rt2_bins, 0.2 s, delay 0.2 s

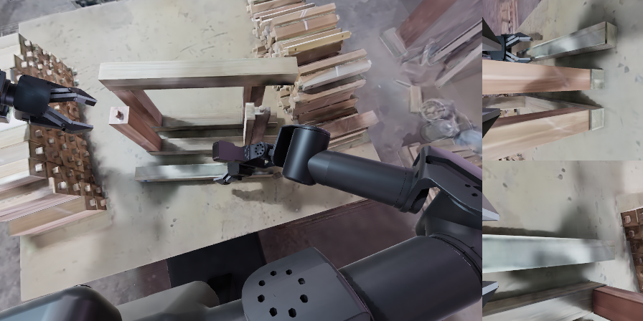R 303 -176 74, 15 68 -71, 97 -23 -1, 62. L 469 79 266, -16 -69 -71, 97 -23 0, 60. Camera 149 -201 725, 24 -8 -97, -27 -96 1

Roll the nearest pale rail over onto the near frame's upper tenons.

0 128 129 128 128 128 128 108 128 128 128 128 128 128 110
